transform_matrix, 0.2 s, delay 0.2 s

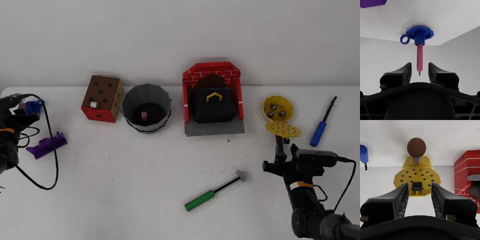R 390 -288 91, 90 -8 -44, 9 100 0, 34. L 503 472 102, 81 32 -49, -36 93 0, 32. Camera 143 -3 776, 44 0 -90, 0 -100 0
right matrix: -0.437 0.086 0.895 0.390 0.042 0.996 -0.075 -0.288 -0.898 0.005 -0.439 0.091; gripper: 0.034
left matrix: -0.457 -0.362 0.813 0.503 -0.177 0.932 0.315 0.472 -0.872 0.000 -0.490 0.102; gripper: 0.032

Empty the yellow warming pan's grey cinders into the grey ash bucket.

right matrix: -0.557 0.125 0.821 0.345 -0.067 0.979 -0.195 -0.287 -0.828 -0.163 -0.536 0.103
left matrix: -0.456 -0.362 0.813 0.503 -0.178 0.932 0.316 0.472 -0.872 0.000 -0.490 0.102
